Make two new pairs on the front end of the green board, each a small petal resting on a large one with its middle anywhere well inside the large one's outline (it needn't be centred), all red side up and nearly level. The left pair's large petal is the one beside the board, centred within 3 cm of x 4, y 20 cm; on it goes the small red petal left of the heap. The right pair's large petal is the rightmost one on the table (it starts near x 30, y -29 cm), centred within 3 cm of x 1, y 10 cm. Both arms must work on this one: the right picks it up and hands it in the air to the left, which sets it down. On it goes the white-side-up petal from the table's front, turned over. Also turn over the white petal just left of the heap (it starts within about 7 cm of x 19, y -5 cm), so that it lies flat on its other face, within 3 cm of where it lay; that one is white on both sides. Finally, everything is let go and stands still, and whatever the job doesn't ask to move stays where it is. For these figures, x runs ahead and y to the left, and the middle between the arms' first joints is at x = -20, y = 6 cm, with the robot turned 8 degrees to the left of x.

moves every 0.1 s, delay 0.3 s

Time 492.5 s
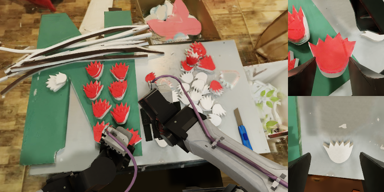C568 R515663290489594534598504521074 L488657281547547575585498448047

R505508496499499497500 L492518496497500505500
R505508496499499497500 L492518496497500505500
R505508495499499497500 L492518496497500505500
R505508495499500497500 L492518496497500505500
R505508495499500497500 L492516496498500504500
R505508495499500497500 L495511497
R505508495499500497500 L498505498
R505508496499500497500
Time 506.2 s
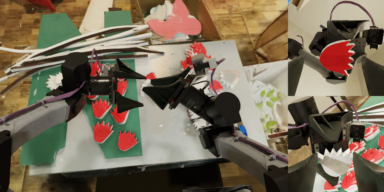C568 R504623315417487554537560571052 L502630312598518509508423563087

L501495503
L501495503
L501495503
L501495503
L501495503
L501496503
L500498502
hold
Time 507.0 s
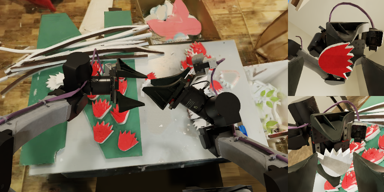C568 R504623315417487554537560571052 L502630312598518510508423564087

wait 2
L500500500500500500494
L500500500500500500494
L500500500500500500487
L500500500500500500487
L500500500500500500487
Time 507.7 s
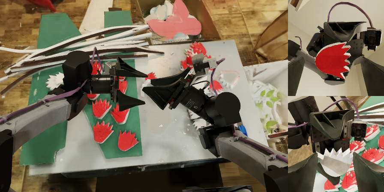C568 R504623315417487554537560571052 L503629313598518510508423563083

L500500500500500500487
L500500500500500500487
L500500500500500500487
L500500500500500500487
L500500500500500500487
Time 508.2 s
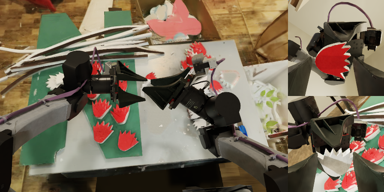C568 R504623315417487554537560571052 L503629313598518510508423563059

L500500500500500500487
L500500500500500500487
L500500500500500500494
L500500500500500500494
R500499500500500501524 L500500500500500500494
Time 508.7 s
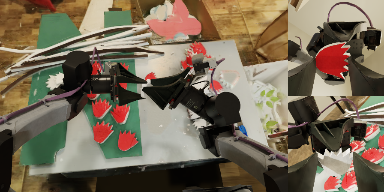C568 R504623315417487554537560571052 L503629313598518510508423563046

R500499500500500501524 L500500500500500500504
R500501500500500500515
R500502500
hold
hold
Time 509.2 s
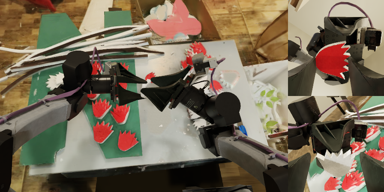C568 R504623315417486554536560571075 L503629313598518510508423563047

R512502493500498496500 L488501501503500505500
R525502487500496492500 L476502503505500511500
R526502486503492488500 L475501498512501515500
R519502484507488484500 L477491497523502515500
R510509489508484481500 L484487493528504516500
R506507494512482479500 L487492491528504518500
R504506497515481478500 L488498490526503520500
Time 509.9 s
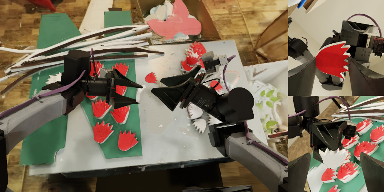C568 R512625315416495553540561569075 L498635311594533506519432571047

R504506499517481478500 L489501490524502522500
R505507502520481478500 L491502488522503522500
R505509506520481478500 L491502489521503522500
R506512508520481479500 L490503490520502523500
R506513510521481479500 L489503490519502523500
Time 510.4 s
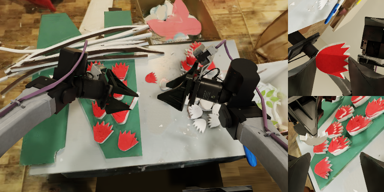C568 R516631313408520535540554574075 L494637305582556511542428556047

R506514511521480479500 L489502490518501523500
R506517512519481478500 L488502490518501523500
R506519512518481478500 L487503491518500524500
R504520510516481477500 L486504491517500524500
R504521509514481477500 L485505491516500524500
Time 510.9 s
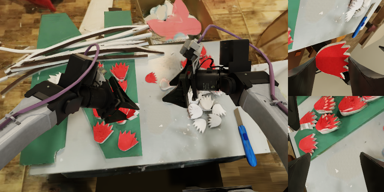C568 R519636315411541518534538586075 L493642299563576517565437542047

R505521508512481477500 L484506490516499525500
R505522507510482477500 L483505491516499525500
R505523506509482477500 L483504491516499525500
R506523505508482477500 L482504492516498524500
R507523504507482476500 L483503493517498524500
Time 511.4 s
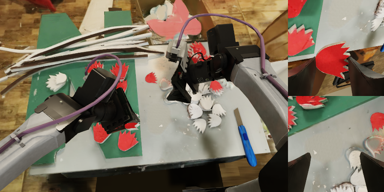C568 R522642320423563506523518596075 L492646291539588527583454531047

R507523504506483476500 L482504494517497524500
R507523503505483476500 L482505494516497524500
R508523502504483476500 L483509496515496522500
R509523502504483476500 L484513498514496521500
R509524502503485479500 L485518501511496515500
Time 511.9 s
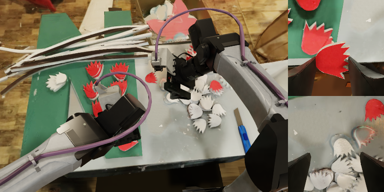C568 R524649323443582500506505600075 L490650284512591540595478521047

R507522500502488482500 L486521503508496511500
R506520499501490485500 L485522503505496508500
R503517497501492490500 L485519501502497507500
R501516496500494494500 L485513499501498506500
R500516494499495496500 L487508499501498504500
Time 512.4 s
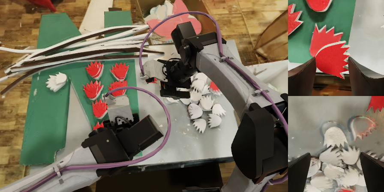C568 R527657325466594497491500600075 L489655283496586551598493520047

R499519490497496497500 L487507499501498504500
R499521487496496497500 L488506499501498504500
R498521487495496497500 L488506499501499504500
R498520487495496497500 L488506499501499504500
R497518487496496498500 L488506499501499504500
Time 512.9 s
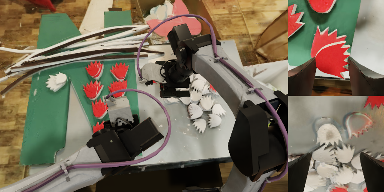C568 R528660328471596500488496599075 L488658283494586551598495521047

R497514487496497498500 L488506499501499505500
R497512486496497498500 L487506499501499505500
R497511487496497498500 L488506499501499504500
R497510487496497498500 L488506498501499504500
R497510487496497498500 L488506498501499504500
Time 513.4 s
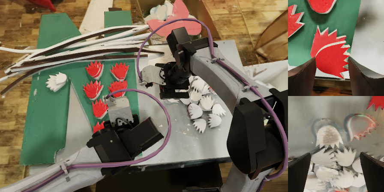C568 R528663328472596500487497599075 L488658283494586551598494521047

R497510487496497498500 L488506498501499504500
R497510487496497499500 L488506498501499504500
R497510487496497499500 L488506498501499504500
R498508490497497499500 L491504499501499503500
R498507491497498499500 L495500500
R498507491497498499500 L497499500
R498507491497498499500 L498499500
R498507492497498499500 L498499500
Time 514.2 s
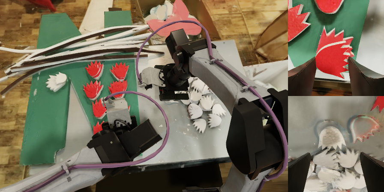C568 R528664327473596498486498599075 L486660282490585551598498522047

R498507492497498499500 L499498500
R499506493497498499500 L499498500
R500505493
R500505494 L499498500
R500504494
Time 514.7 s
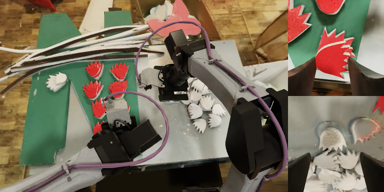C568 R528665326473596498486498599075 L485660282490585552597498522047

R499504494
R499504494
R500504494
R500504494
R500504494
R500504494
R500504494
R499504495
R499503496
R500501497
R500501498
R500506498500499500500 L500510500
R500510497499498500500 L500518501
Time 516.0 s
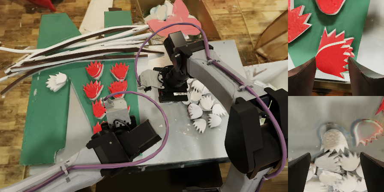C568 R527666325474596496484500599075 L485659283490585552597498522047

R499511496499497500500 L501522502
R498509499500497500500 L501521501
R498509500 L500517501
R499510501 L499514500498500503500
R499511501 L500511501
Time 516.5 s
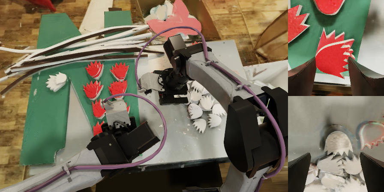C568 R528668324475597494482502598075 L485662283492584553597496522047

R499508500 L500510501
R499507500 L501510501
R499507501 L500510501
R499508501 L501510501
R499509500 L501509501
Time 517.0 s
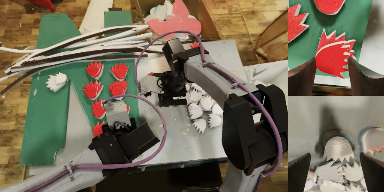C568 R528672324475597494481502598075 L485664283491584553597496522046

R500506500 L501509501
R499503500 L501509501
L501509501
L501509501
L501507501
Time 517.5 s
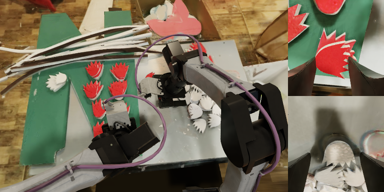C568 R528675323475597493481502598075 L485664283491585553597496522046

L502503502
L502500502
L501500501
L502500501
L501500502
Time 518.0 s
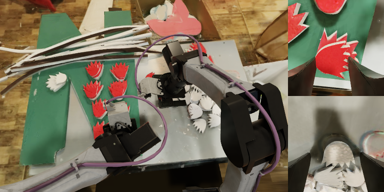C568 R527675324475597494481501598075 L485666282489585552597498522046

L501500502
L501500501
L502500501
hold
L501500502
L501500502
hold
L502500501
L502500501
hold
L501500501
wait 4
R500501500
R500503500
R500505500
R500506500
R500500500
hold
hold
hold
R500500500500500500495
R500500500500500500495
R500500500500500500490
R500500500500500500490
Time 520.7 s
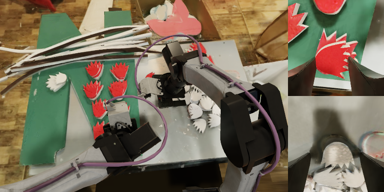C568 R527675324475597494481501598074 L485666282490585552597498522046

R500500500500500500490
R500500500500500500490
R500500500500500500490
R500500500500500500490
R500500500500500500490
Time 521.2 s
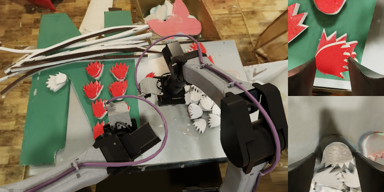C568 R527675324475597494481501598058 L485666282490585552597498522046

R500500500500500500490
R500500500500500500490
R500500500500500500490
R500500500500500500495
R500500500500500500495
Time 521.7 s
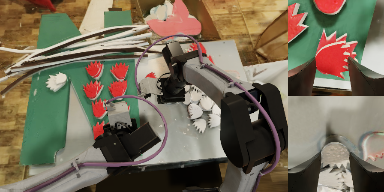C568 R527675324475597494481501598042 L485666282490585552597498522046

R500500500500500500495
R500500500500500500505
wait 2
R500500500500500500508 L501499501500500500524
L501499501500500500524
L501499501500500500515
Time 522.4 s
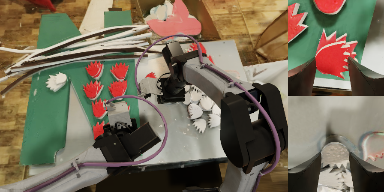C568 R527675324475597494481501598042 L485666282490585552597498522046

hold
hold
hold
R499485502 L503486499
R498471505 L506473499
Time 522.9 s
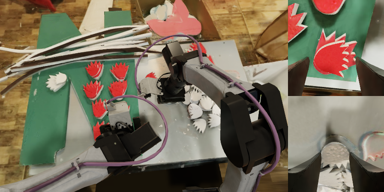C568 R527675324475597494481501598042 L486666283490585552597498522070

R496459510501501502500 L509464501500500497500
R492452517504502505500 L510462502500499495500
R490456512504506510500 L506467503498499489500
R488460509503510515500 L504470506496499484500
R488461504501513519500 L500473508494499480500
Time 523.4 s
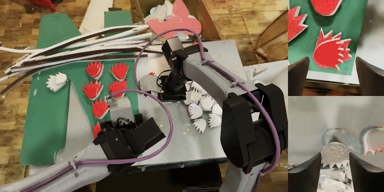C568 R527670323476597491481505598042 L487659283489586551598499522070

R488459503501516522500 L499476510492500478500
R488459502501517524500 L499480507491501478500
R487461498499517524500 L497484503489502478500
R487465495497517524500 L497487499489503478500
R488467494496517524500 L497488498488504478500
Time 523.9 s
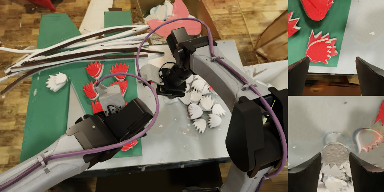C568 R523661324459591492491504599042 L489649289506588546594480526070

R488467494496517525500 L498488497488504478518
R488465493496517525500 L499487497489504477518
R489464492496517525500 L500486497489504476510
R489464491495516525500 L500485496489504476500
R489465491494516525500 L501484496489504476500
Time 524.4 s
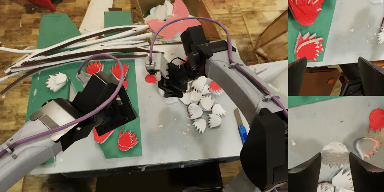C568 R518654323436577500509507599042 L487644295530588537585458532082

R490466490493516525500 L501484495489504476500
R491467488491516524500 L502484496489504475500
R491467487490516524500 L502486496488504475500
R492467487489515524500 L502488496486503475500
R493469486488515524500 L502490495485503476500
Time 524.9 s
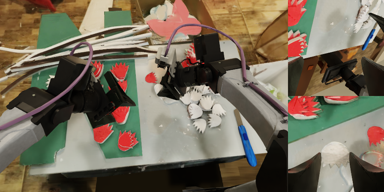C568 R513647321418555513525513596042 L486638300554578530569438537087

R494471486487515524500 L501491495484503476500
R494473485486515524500 L501490496484503476500
R494475485484515524500 L501489496484503475500
R494477486483514524500 L501489496483503475500
R494478488483515523500 L501489495482503475500
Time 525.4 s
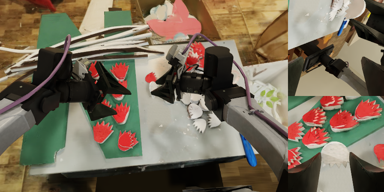C568 R509638319409529528536523590042 L485631304576561524549423542087

R492479490484515523500 L500489495481503476500
R491478492486516523500 L502491494481503478500
R493478495486517523500 L505493494481503479500
R498483500488514517500 L508499492482503485500
R502486505492510510500 L509505490481503492500
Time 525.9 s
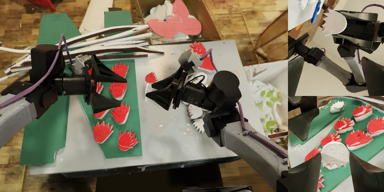C568 R505631313409504541538544581042 L486625310592534520522415548087

R504488507496507506500 L509508490484503496500
R503488505500505504500 L509507491490502497500
R503488504501504503500 L510507491492503497500
R502490503501503502500 L510508491492503498500
R502490502502503502500 L510511491492502499500
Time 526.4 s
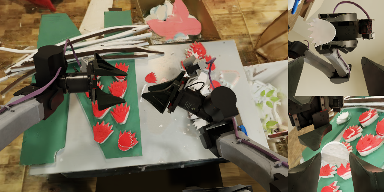C568 R503629312413499549540558572042 L489624312595524517511417555087

R502490502502503502500 L509509491494502499500
R502490502502503501500 L505507492494502500500
R502490502502503501500 L502509492494501500500
R502490502502503501500 L501508493495501500500
R502490502502503501500 L501508493495501500500
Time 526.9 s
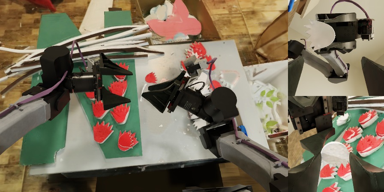C568 R503629312414498550540558571042 L492624312596522516509418557087

R502490502502503501500 L501508492495501500500
R502490502502502501500 L501508492496501501500
R502490502502502502500 L501508492496501501500
R502490502502502502500 L501508492496501501500
R502490502502502501500 L501508492496501501500
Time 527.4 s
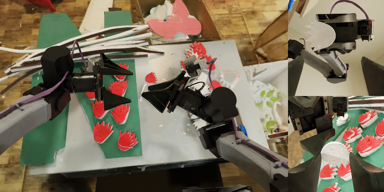C568 R503629312414498550540558571042 L492624312596522515509419558087

R502491502502502501500 L501508492496501500500
R502491502502502501500 L501508492496501500500
R502491502502502501500 L501508492496501501500
R502491502502502501500 L501509492495501501500
R502491502502502501500 L501508492496501501500
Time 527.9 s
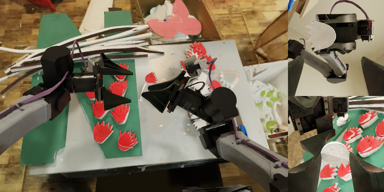C568 R503629312414498550540558571042 L492624312596522515509419558087

R502490502502502501500 L501508492496501501500
R502491502502502501500 L501508492496501501500
R502493502 L501508492496501501500
R502495502 L501508492496501501500
R502495502 L501508492496501501500
R502495502 L501507493497501500500
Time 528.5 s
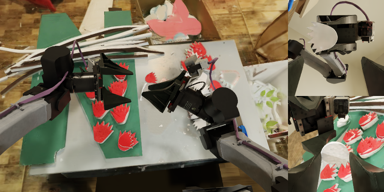C568 R503628312414497551540558571042 L492624312596522516509419558087

R502495502 L501504495
R502495502 L500501497
R502496502
R501498502
R501499502
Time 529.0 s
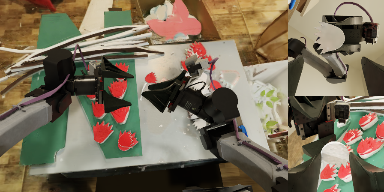C568 R503627312414497551540557571042 L493626311596523514510421560087

R501499502
R501499501
R501499501
R501499502
R501499501 L508502500
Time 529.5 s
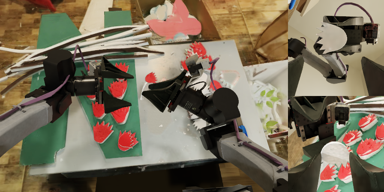C568 R504627313414496552541557571042 L493627311596523514510421560087

L515504501
R500499501 L518508503
R500499500 L515511506497499502500
R500500500 L512508508498498502500
L510503509
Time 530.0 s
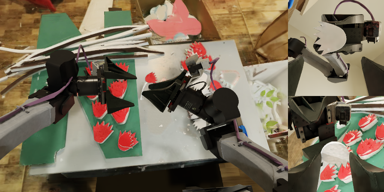C568 R504627313414496552541557571042 L496626310597521513510420559087

L510500510
L510499511
L510498511
L510497511
L507496511
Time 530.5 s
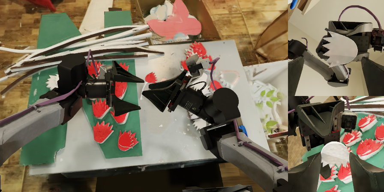C568 R504627313415496552541557571042 L500631309597524512512422562087

L505495511502498499500
L503495510502498499500
L503495510
L503496509
L503496509
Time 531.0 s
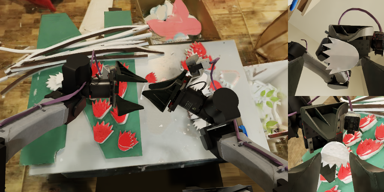C568 R504627313415496552541557571042 L502631310597523512511422562087

L502496509
L502496508
L503496508
L503496508
L502496508
L502496508
L502496508
L502496508
L502496508
L502496508
L501497505
L501499503
L500500502
